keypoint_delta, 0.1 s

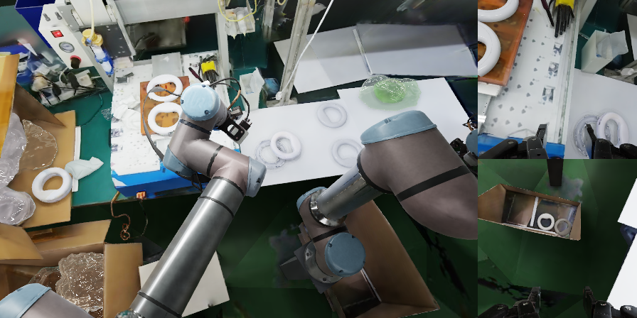R 750 858 371, 1 100 0, -52 0 85, 52. L -48 719 460, 11 91 40, 93 -24 29, 46. Camera 1033, 0 91 42, 100 0 0

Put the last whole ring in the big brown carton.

R500500500502500496497500504 L571579545518503481509508483
